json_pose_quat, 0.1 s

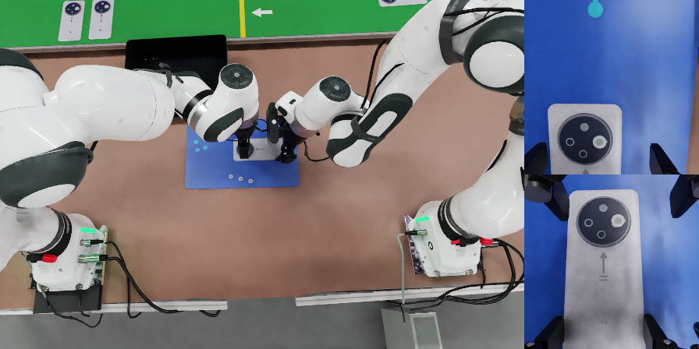R 256 -75 9, 0 33 -94, 100 1 0, 73. L 273 28 29, 0 0 -100, 100 0 0, 90. Camera -158 -8 1029, 31 -1 -95, -4 -100 0
{"right": {"position": [0.256, -0.075, 0.009], "rotation": [0.121, -0.694, -0.700, -0.120], "gripper": 0.073}, "left": {"position": [0.273, 0.028, 0.029], "rotation": [0.001, 0.706, 0.708, 0.000], "gripper": 0.090}}

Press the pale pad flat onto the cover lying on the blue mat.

{"right": {"rotation": [0.120, -0.694, -0.700, -0.119], "gripper": 0.060}, "left": {"position": [0.272, 0.029, 0.037], "rotation": [-0.004, 0.707, 0.707, -0.001]}}
